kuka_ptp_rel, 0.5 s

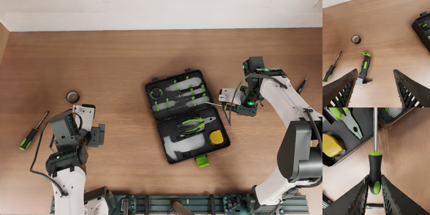R joints 3 107 75 -59 0 -72, 334 -240 73, -1 0 -100, 96 -29 -1, 27. L joints 19 53 35 -35 6 23, 254 312 142, 59 9 -80, -7 -98 -16, 77. Camera 38 45 886, 35 2 -93, 0 -100 -2

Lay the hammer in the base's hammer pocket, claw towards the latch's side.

R: PTP_REL {A1 12.61, A2 15.44, A3 22.69, A4 -6.34, A5 -0.11, A6 -12.70}
R: GRIP(0.0)
L: PTP_REL {A1 8.51, A2 29.76, A3 15.94, A4 -11.63, A5 -3.36, A6 11.34}
L: GRIP(70.2)
